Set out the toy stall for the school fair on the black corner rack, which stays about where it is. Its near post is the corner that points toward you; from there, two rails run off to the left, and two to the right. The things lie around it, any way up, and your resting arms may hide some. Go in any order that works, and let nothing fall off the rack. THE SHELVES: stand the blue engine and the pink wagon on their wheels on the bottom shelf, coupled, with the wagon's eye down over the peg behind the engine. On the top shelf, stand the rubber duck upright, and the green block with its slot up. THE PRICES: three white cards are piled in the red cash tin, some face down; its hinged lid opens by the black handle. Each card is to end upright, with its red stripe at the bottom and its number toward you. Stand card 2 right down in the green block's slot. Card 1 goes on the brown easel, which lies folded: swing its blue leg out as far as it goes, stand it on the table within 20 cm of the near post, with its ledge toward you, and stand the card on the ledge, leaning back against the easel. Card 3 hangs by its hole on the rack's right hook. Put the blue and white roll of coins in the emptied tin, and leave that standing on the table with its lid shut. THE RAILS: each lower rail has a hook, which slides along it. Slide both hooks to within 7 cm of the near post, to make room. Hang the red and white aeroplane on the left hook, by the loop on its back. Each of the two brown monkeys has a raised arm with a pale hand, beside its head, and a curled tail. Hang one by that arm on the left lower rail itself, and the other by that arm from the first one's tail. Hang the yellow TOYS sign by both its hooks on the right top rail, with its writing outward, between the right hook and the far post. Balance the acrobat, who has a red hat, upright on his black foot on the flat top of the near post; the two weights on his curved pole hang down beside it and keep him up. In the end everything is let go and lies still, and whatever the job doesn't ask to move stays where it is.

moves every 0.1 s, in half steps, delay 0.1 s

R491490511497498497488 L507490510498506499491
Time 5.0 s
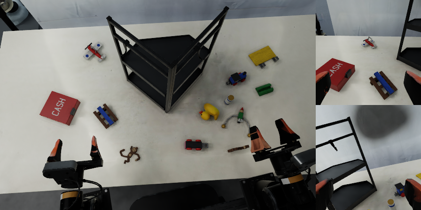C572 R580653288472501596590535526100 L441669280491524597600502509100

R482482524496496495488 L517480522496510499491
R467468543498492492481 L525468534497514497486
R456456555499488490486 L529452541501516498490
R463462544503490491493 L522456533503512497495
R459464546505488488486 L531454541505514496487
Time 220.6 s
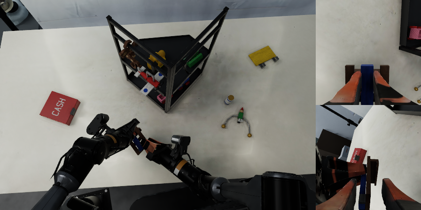C572 R491686282426532559549586515037 L479690288531589534566454560016

hold
hold
hold
hold
R501500502501502502463
R501500502501500502463
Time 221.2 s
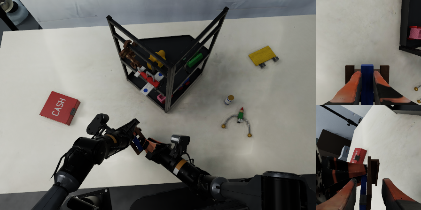C572 R491686282426532559549586515022 L479690288531589534566454560016

R500500500501500502478
R501500502500502500495
R501500502502500499495
R500498500502500499495
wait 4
L497496497500500500507
L494490495
L492486494
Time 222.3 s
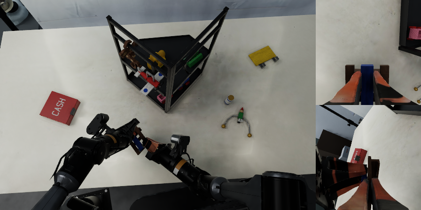C572 R491686282425531559548586516006 L479689289531588534566454559016

L491486492
R504506499 L493484490
R504508499 L493484490
R506510500 L493482490
R506510500 L495482489
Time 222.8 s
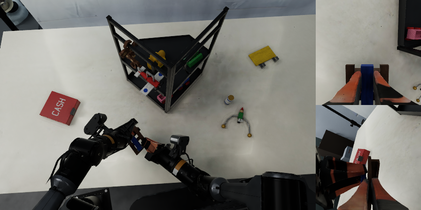C572 R490684282425529559547586517006 L478687288531589535566454559016

R504510501 L494482487
R504510501 L496482487
R504510501 L497480484
R504508501 L498482486
R502506501 L500482485
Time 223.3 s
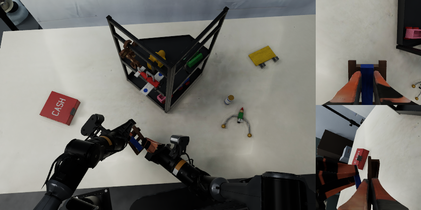C572 R491685282425530559548586516006 L477684286531589534566454559016

R502504501 L500482485
L500480485
L502482485
L502484485
L503484482
